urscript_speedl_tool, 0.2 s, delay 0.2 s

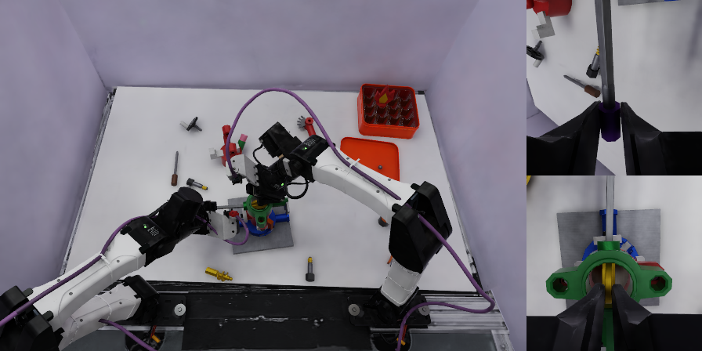R -5 813 411, -61 79 -6, -9 0 100, 6. L -169 847 401, 31 72 62, 5 64 -76, 17. Camera 965, 0 86 51, 100 0 0

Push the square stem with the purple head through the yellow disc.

speedl(in_tool([-0.004, 0.003, 0.009, -0.01, -0.01, 0.01]), a=5) # right
rq_move(255) # right
speedl(in_tool([0.023, -0.008, 0.004, 0.01, -0.01, -0.01]), a=5) # left
rq_move(255) # left
